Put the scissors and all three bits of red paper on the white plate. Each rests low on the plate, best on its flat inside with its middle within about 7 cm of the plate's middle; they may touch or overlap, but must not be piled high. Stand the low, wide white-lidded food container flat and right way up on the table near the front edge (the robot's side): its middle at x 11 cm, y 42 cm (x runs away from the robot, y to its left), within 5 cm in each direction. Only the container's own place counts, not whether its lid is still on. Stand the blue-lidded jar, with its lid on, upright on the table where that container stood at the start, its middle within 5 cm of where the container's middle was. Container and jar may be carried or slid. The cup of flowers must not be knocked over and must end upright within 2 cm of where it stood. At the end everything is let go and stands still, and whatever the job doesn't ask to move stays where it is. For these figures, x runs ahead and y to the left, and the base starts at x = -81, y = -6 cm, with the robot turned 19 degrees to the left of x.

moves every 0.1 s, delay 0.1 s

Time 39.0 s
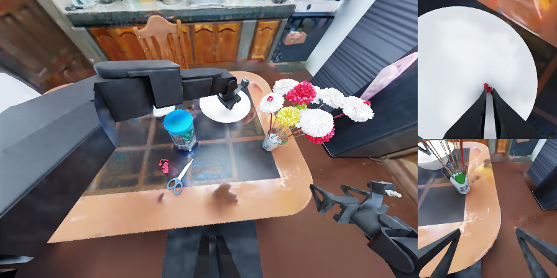C560 R596608263501562579600499499100e589567148 L526615356526595516554500416011e450543311

L500500500500501500539
L499500500500500501533
L499500500500500500512
hold
hold
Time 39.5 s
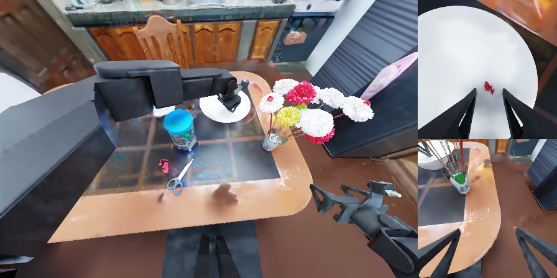C560 R596608263501562579600499499100e589567148 L526615356526595516553500415048e448543311

hold
L496483493500499500500
L493466486500497500500
L489455470500498498500
L485447464502497497500
L486456460502498497500
L491467460501500497500e470496494
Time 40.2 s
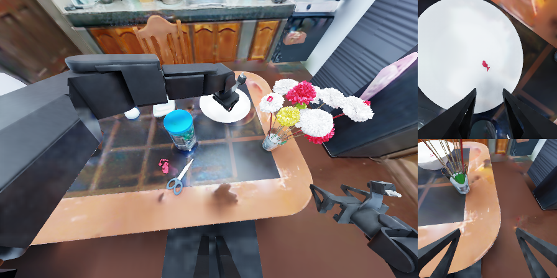C560 R596608263501562579600499499100e589567148 L518603344521596519562502422048e437540310

L492472463500500497500e476497494
L496479478501501497500
L491486475500500499500
L487484472501497499500
L483482464501499498500
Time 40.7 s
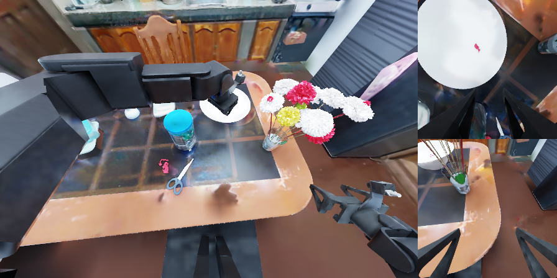C560 R596608263501562579600499499100e589567148 L513595331521596520566501425048e429538308

L490486474
L490488474501500499500e489489497
L486489471501497500500e489488497
L482487462500500500500
L488488475
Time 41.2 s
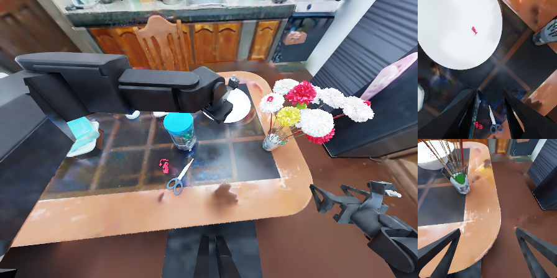C560 R596608263501562579600499499100e589567148 L506592318521595521571500429048e423537306

L487491475501500500500
L482494472501497501500e492489498
L480493463501499500500e490489497
L486493475
L486497475500501500500
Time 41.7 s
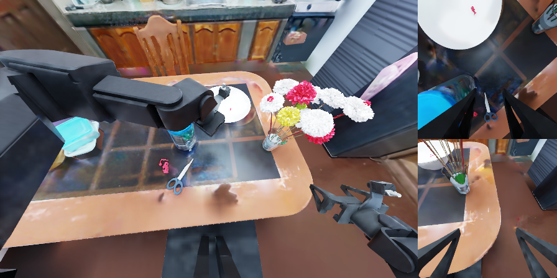C560 R596608263501562579600499499100e589567148 L500591305520596522574500432048e419536305

L481502474501498500500
L476505466500498500500
L484504473
L485510475498500500500
L481515477500498499500
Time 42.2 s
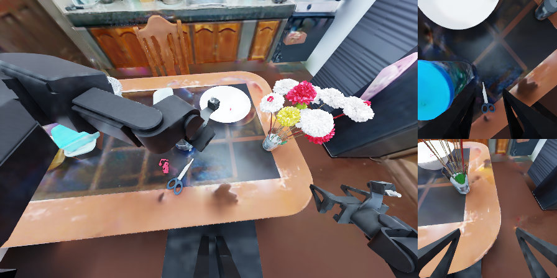C560 R596608263501562579600499499100e589567148 L492593297519595525577501437048e416538303

L474521469498498501500
L481514476497499501500
L485513480498499500500
L482518482500497499500
L474527473497497501500e479530478
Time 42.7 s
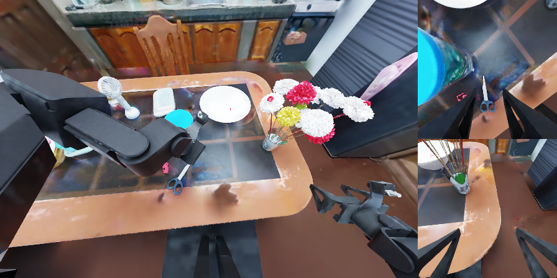C560 R596608263501562579600499499100e589567148 L485601290518595527580501440048e413544300

L482516480497498501500e482523482
L482519480496497501500
L484521485499497500500
L477528479497496501500
L483519486498496501500e480520474
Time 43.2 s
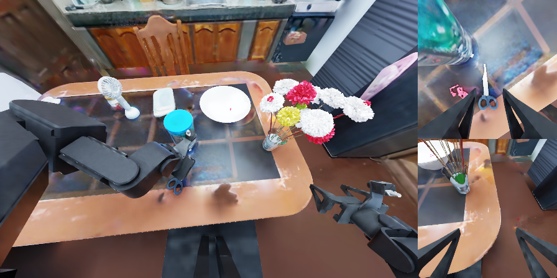C560 R596608263501562579600499499100e589567148 L477612281517595526583500444048e406556292

L487518493499497502500e483518476
L492519497
L491517501501496501500
L491513502500496501500
L494510501e489508483
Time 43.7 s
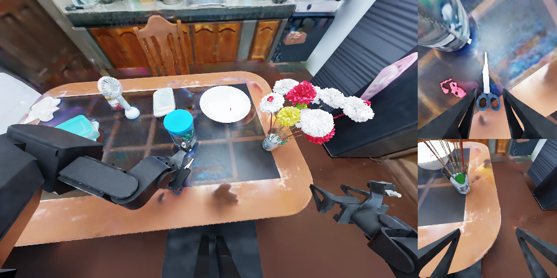C560 R596608263501562579600499499100e589567148 L473621277516595526584500446048e399564282

L492508502e488507483
L492508502
L493507502
L494507502
L494508501
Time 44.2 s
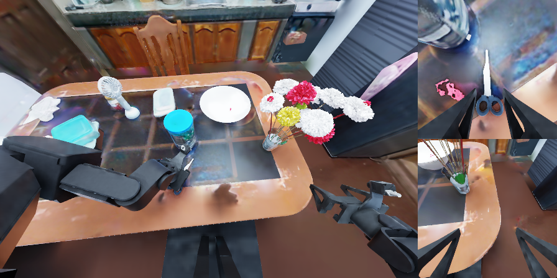C560 R596608263501562579600499499100e589567148 L472625277517595526584500446048e397568277

L494505501
L495502502e495502492
L496500502e495501493
L495500503
L495499504
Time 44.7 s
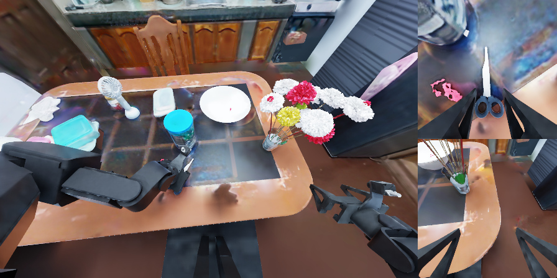C560 R596608263501562579600499499100e589567148 L472626276516595525584500447048e396569275

L495499504
L497499503
L499499502
hold
hold
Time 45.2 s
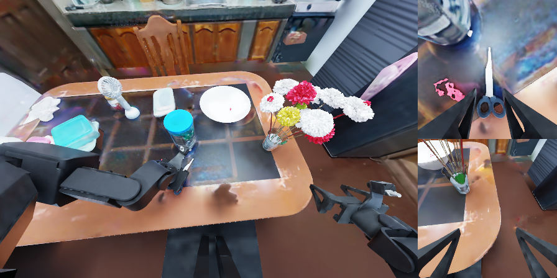C560 R596608263501562579600499499100e589567148 L471626277515595526585501448048e395569274

L501503498
L502507496
L502509493
L503509494
L503508497
L503509497e500508491
L504509498e500509491
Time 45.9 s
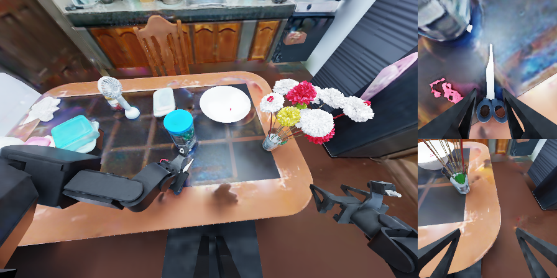C560 R596608263501562579600499499100e589567148 L470630276515595526585501448048e395570273

L502506499
L501503499
L503500499
L503500498
L502500498
L502500498
L502500498
L502500499
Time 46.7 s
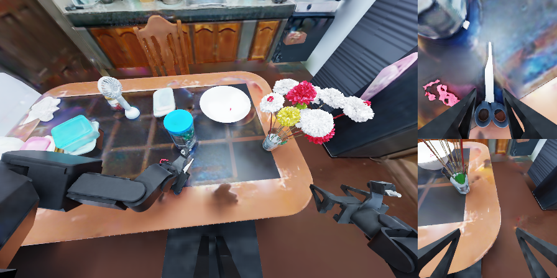C560 R596608263501562579600499499100e589567148 L470632276514596526585501448048e395572271

L502500499
L502499499
L502500499
L502500499
hold
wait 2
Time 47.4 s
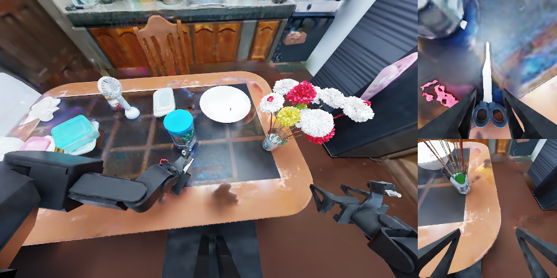C560 R596608263501562579600499499100e589567148 L471632276515596526585501448048e395572271

L499499500500499500460
L499499500500499500460
L500499500500500500464
L500499500500500500484
L500499500500500500486
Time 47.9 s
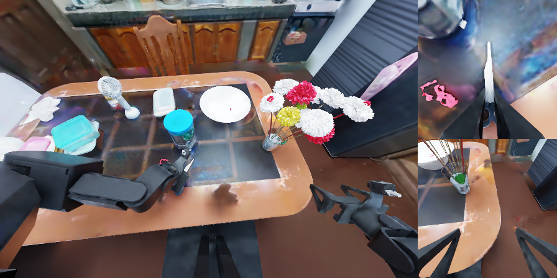C560 R596608263501562579600499499100e589567148 L471632276515596526585501448014e395573271

L500499500500500500486
L500498501500500499486
hold
hold
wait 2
L500481499
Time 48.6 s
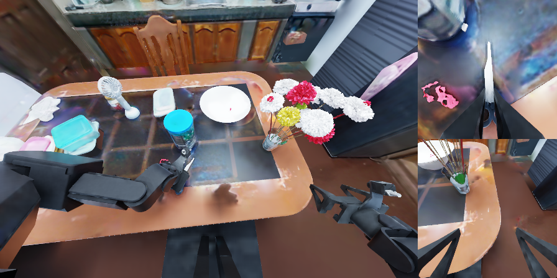C560 R596608263501562579600499499100e589567148 L471631276515595526585500448014e395571272

L500463501
L509443510503504498490
L513437516503505498490
L520438520503506497490e517469539
L523441523504506496490e520466539
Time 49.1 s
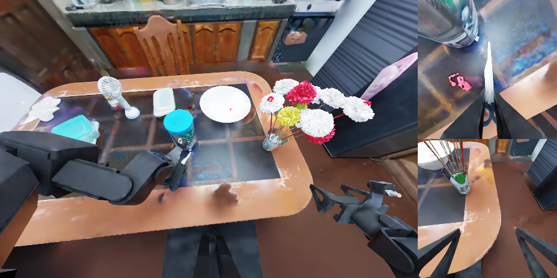C560 R596608263501562579600499499100e589567148 L472611278512597521585501448014e399561282

L524444531505504496490
L524445535504504498490
L528450540505503497490
L529455545505503498490
L525467546505501499490
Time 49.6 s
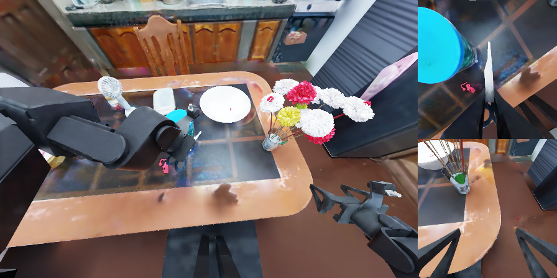C560 R596608263501562579600499499100e589567148 L483589291516597520581499442014e407545296

L522475546506499499490
L519483539e511477511
L513487527503499499490e509476509
L513486531504500500490
L515492531
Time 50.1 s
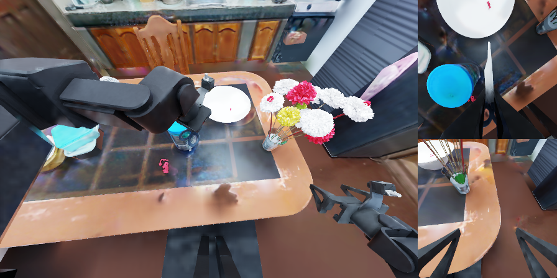C560 R596608263501562579600499499100e589567148 L491583305517596523581499441014e412537301

L521491541503499500490
L514491529e511479508
L512494529502499499490e510477508
L513496535503501501490
L517503540
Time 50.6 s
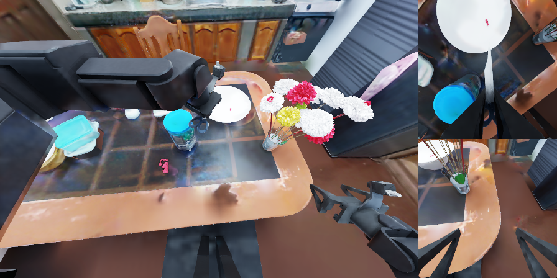C560 R596608263501562579600499499100e589567148 L499582318519596522579499439014e417532304

L512501527
L510503527501499501490e513486507
L513506530e515486507
L514506542503500502490
L510503528
